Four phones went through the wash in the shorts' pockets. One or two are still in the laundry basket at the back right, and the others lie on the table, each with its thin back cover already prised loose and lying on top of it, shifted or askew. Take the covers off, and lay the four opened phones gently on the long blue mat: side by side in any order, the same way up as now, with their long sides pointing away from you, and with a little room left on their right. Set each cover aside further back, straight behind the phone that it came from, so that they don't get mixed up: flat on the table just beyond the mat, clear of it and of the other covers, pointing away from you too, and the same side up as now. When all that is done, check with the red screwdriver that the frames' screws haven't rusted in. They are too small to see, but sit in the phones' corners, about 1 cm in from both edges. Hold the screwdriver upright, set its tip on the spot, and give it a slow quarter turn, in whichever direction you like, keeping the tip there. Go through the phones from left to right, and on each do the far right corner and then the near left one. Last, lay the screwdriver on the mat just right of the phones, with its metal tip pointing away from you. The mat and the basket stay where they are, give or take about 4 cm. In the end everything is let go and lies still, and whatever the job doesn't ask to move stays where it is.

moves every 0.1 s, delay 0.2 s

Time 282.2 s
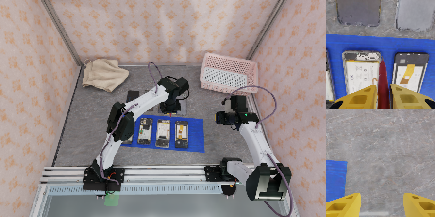C559 R585708361499587549600501500045 L514711367506600507600494502014

L496501496498501503490
L496501496498501503490
L496501496498501503490
L496501496498501503490
L496501496498501503490
L496501497498501502490
L497500498
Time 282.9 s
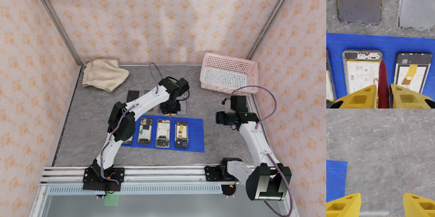C559 R585708361499587549600501500045 L514711366505600506600495502014

hold
hold
hold
L499502500499500501490
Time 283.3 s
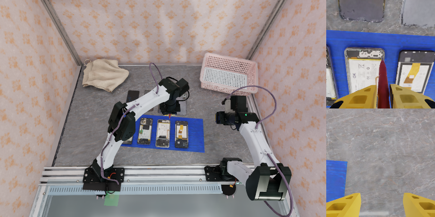C559 R585708361499587549600501500045 L513712366504600505600496502014

L500505500
L500507501499500502490
L500509501498500502490
L500509500
L499508500498500502490
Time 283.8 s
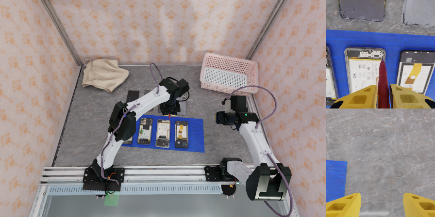C559 R585708361499587549600501500045 L513713366502600504600498502014

L499507500
L499508500498500502490
L499509500
L499509500498500502490
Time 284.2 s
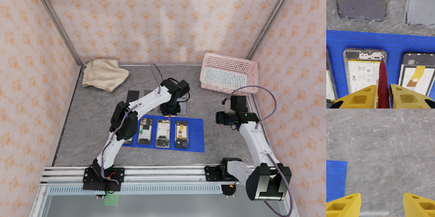C559 R585708361499587549600501500045 L513716366501600503600499502014

L499511500498500502490
L499513500498500503490
L500500500500500500490
hold
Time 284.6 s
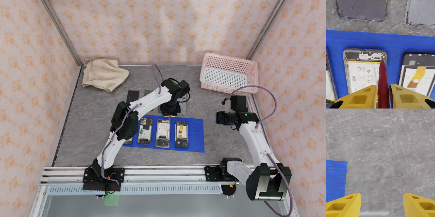C559 R585708361499587549600501500045 L513716366500600502600499502014

hold
hold
L500501500500507500490
L500502499500514501490
L500503499500521501490
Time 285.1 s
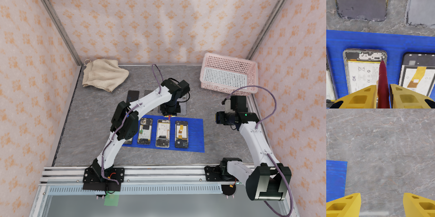C559 R585708361499587549600501500045 L513716366500600502600500501014

L500504499500524501490
L500504499500526501490
L500504499500526501490
L500504499500527501490
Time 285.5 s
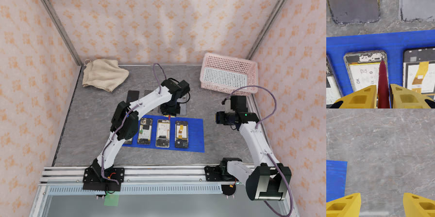C559 R585708361499587549600501500045 L513716366501600502598500483014

L500504499500527501490
L500503499500527501490
L500503499500527501490
L500503499500527501490
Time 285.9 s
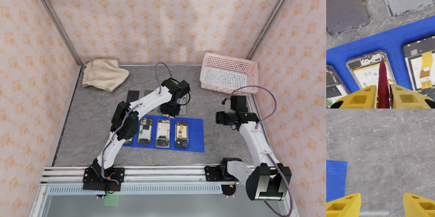C559 R585708361499587549600501500045 L514716366501600502592500460014

L500503500500528501490
L500503499500528501490
L500503499500528501490
L500504499500527501490
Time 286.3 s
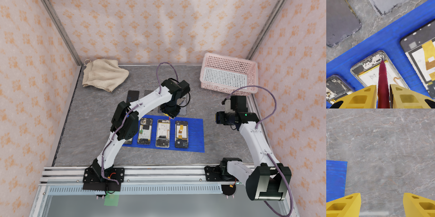C559 R585708361499587549600501500045 L514716366502600502579500439014

L500504499500527501490
L500504499500527501490
L500504500500527501490
L500503500500527501490
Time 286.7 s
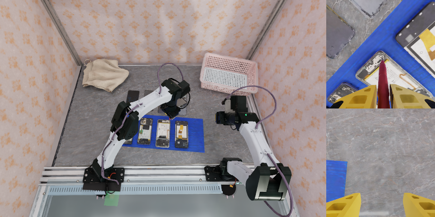C559 R585708361499587549600501500045 L514716366502600502562500421014

L500503500500527501490
L500503499500528501490
L500503499500528501490
L500503499500527501490
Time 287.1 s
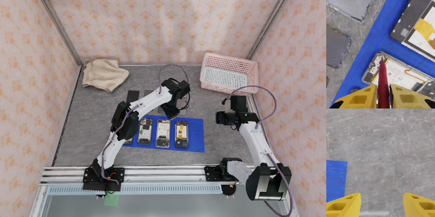C559 R585708361499587549600501500045 L514716366503600501541500409014

L500503499500527501490
L500503499500527501490
L500503499500527501490
L500504499500528501490
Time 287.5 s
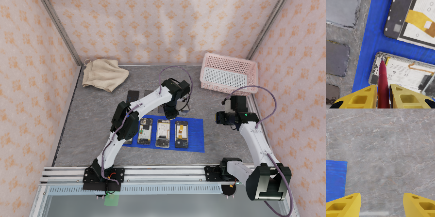C559 R585708361499587549600501500045 L515716366503600501518500402014

L500503499500528501490
L500504499500521501490
L500504499500513501490
L500491500502507498490
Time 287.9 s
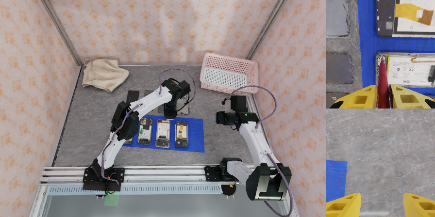C559 R585708361499587549600501500045 L515716366503600501494501400014

L501478500504504495490
L497464488506505493490
L494451475508506490490
L489454463508508491490
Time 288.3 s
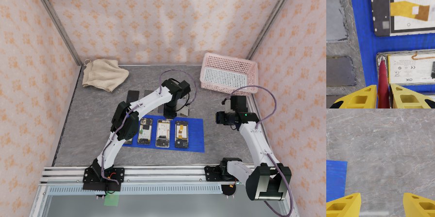C559 R585708361499587549600501500045 L515715366503600501489501401014

L491463461507509491490
L491480462505508493490
L488494465504508494490
L486497466504507494490
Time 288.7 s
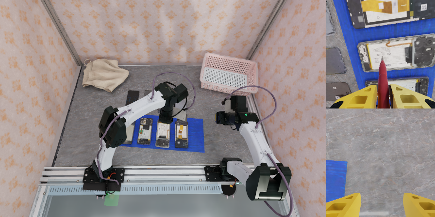C559 R585708361499587549600501500045 L510705353506600503482504402014

L486493467505507492490
L495488481506505491490
L495492485505504491490
L495498487504504493490
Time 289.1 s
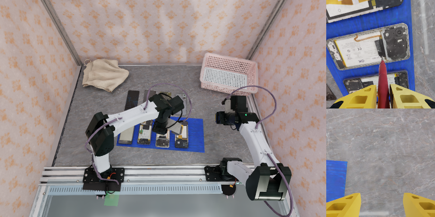C559 R585708361499587549600501500045 L503706339505600502474503403014

L491503484503504495490
L494500485503504494490
L497497489503504493490
L498496492503503493490
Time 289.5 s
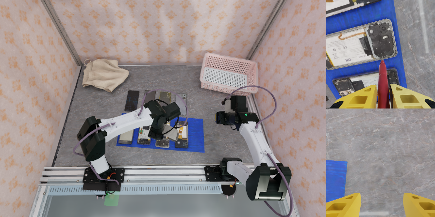C559 R585708361499587549600501500045 L499709333505600502471503404014

L501495496504502493490
L503497499503502495490
L504499501502501496490
L504502501502501497490
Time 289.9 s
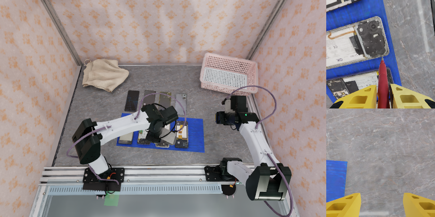C559 R585708361499587549600501500045 L498709331506600502470504405014

L504505501501501498490
L503508501
L503507501
L503507501
L504505501
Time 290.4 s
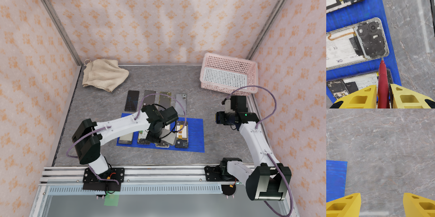C559 R585708361499587549600501500045 L498710331506600502469504405014

L504504501
L503504501
L503504501
L503504501
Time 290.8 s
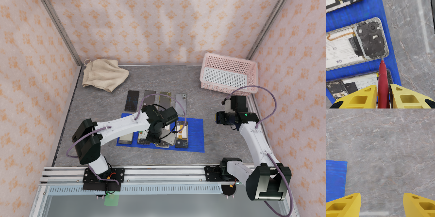C559 R585708361499587549600501500045 L498710331506600502469504405014

L503504501
L503504501
L503504501
L503503501
L502502501
L502500500
hold
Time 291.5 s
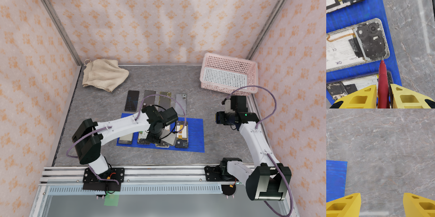C559 R585708361499587549600501500045 L499711331507600503469505405014

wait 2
L500503500499500501490
L500506500499500502490
L500507500498500503490
L500509500498501503490
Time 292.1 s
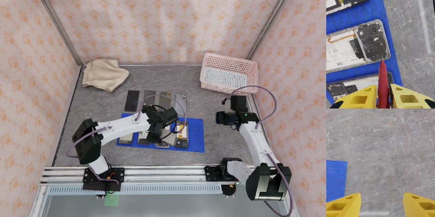C559 R585708361499587549600501500045 L499712331507600503469505405014

L500508500498500503490
L500507500
L500507500498500503490
L499507500498500503490
